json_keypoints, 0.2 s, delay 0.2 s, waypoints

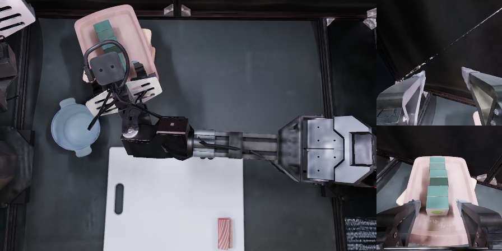R 213 129 144, 78 27 -57, 34 -94 2, 59. L 290 317 331, 92 32 -23, 33 -94 -1, 51. Camera 2 -2 728, 14 -4 -99, -1 -100 4
{"right": {"points": [120.0, 96.8, 212.5, 199.8, 165.7, 143.1, 226.5, 91.7, 145.0]}, "left": {"points": [180.5, 278.3, 358.6, 302.3, 283.6, 330.4, 278.6, 351.0, 330.9]}}

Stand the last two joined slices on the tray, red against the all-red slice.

{"right": {"points": [109.1, 77.2, 251.9, 189.7, 146.3, 183.3, 216.1, 71.4, 184.8]}, "left": {"points": [180.0, 278.4, 357.0, 302.1, 284.3, 329.9, 278.0, 351.5, 329.8]}}
